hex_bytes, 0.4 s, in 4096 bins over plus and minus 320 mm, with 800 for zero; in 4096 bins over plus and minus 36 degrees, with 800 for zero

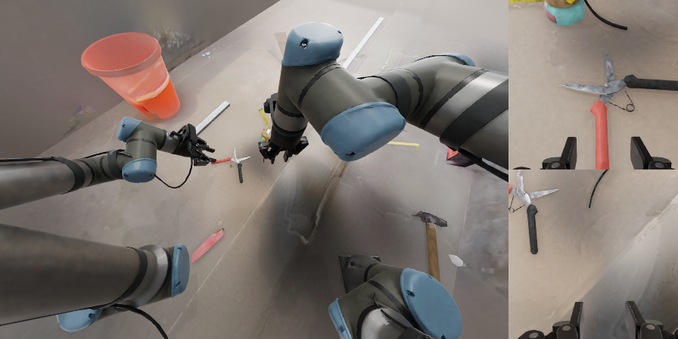R 78 418 236, 0 100 0, 99 0 15, 39. L -193 579 345, 62 77 16, 24 0 -97, 50. Camera 650, -1 90 43, 100 1 0

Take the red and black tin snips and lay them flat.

done
